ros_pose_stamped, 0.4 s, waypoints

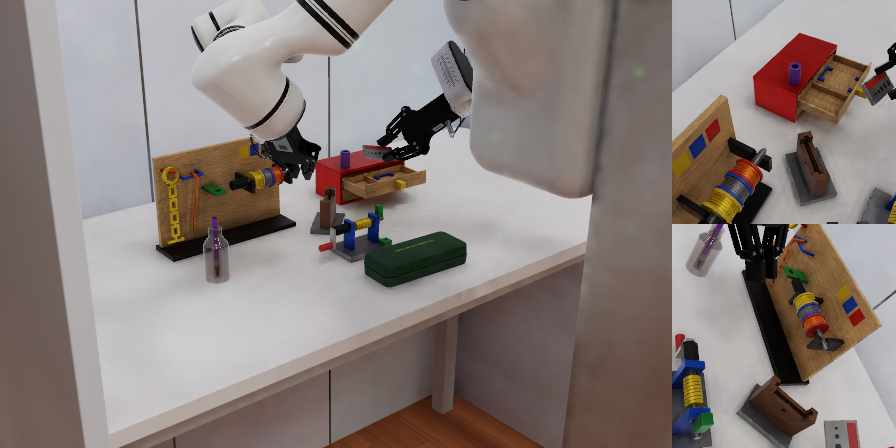R 394 -74 138, 66 41 -63, 75 -29 60, 25. L 380 118 143, 33 -56 -77, -86 -50 0, 14. Camera -631 852 578, 72 -57 -39, -62 -78 0
right_pose: {position: {x: 0.3944, y: -0.0740, z: 0.1375}, orientation: {x: 0.679, y: 0.594, z: 0.427, w: 0.068}}
right_gripper: {position: 0.0254}
left_pose: {position: {x: 0.3797, y: 0.1185, z: 0.1432}, orientation: {x: 0.814, y: -0.468, z: 0.297, w: 0.170}}
left_gripper: {position: 0.0143}

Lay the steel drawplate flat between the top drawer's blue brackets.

right_pose: {position: {x: 0.4076, y: -0.0895, z: 0.1321}, orientation: {x: 0.780, y: 0.499, z: 0.376, w: 0.025}}
right_gripper: {position: 0.0000}
left_pose: {position: {x: 0.3797, y: 0.1182, z: 0.1433}, orientation: {x: 0.815, y: -0.468, z: 0.297, w: 0.170}}
left_gripper: {position: 0.0146}
